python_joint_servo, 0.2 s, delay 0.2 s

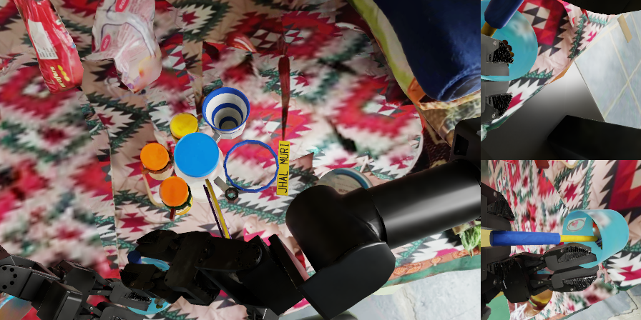R joints -61 -36 90 -132 88 -24 45, 280 140 194, 33 71 -63, -79 57 22, 19. L joints -69 70 -112 -102 15 -25 -50, 216 175 67, -36 -61 -70, -82 57 -8, 7. Camera 158 6 865, 34 -8 -94, -23 -97 0
right.servo_j([-1.058, -0.631, 1.569, -2.311, 1.537, -0.420, 0.794])
right.gripper.move(0.019)
left.servo_j([-1.211, 1.224, -1.953, -1.787, 0.258, -0.442, -0.877])
left.gripper.move(0.007)

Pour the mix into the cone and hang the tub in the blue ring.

right.servo_j([-1.043, -0.694, 1.582, -2.372, 1.559, -0.415, 0.791])
right.gripper.move(0.000)
left.gripper.move(0.000)
